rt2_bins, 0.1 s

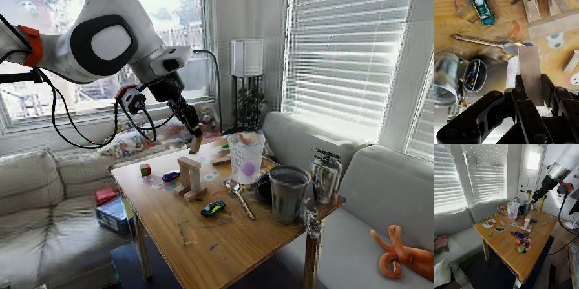R 488 17 209, 43 -11 -89, 27 96 1, 25. Camera 127 -451 416, 63 67 -39, 72 -70 -4

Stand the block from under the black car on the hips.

0 128 132 127 127 124 132 255
